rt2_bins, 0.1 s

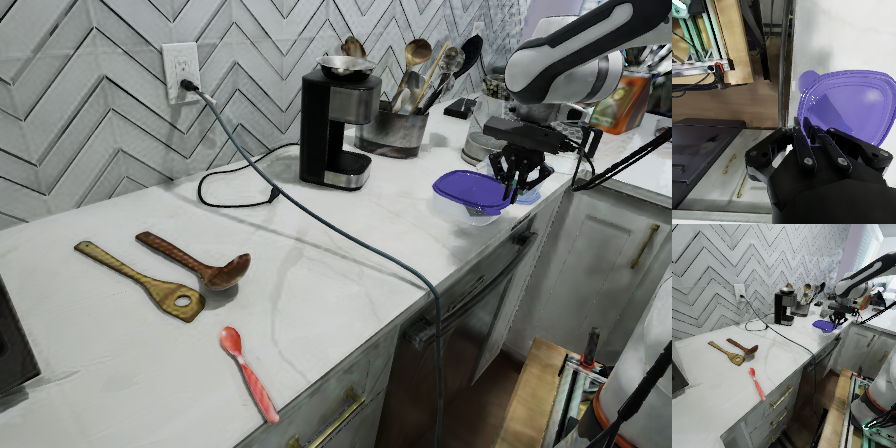R 292 -371 69, -3 0 -100, 99 -12 -3, 13. Camera 157 518 471, 46 -71 -53, -81 -58 7

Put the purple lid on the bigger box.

0 128 128 128 128 128 128 187
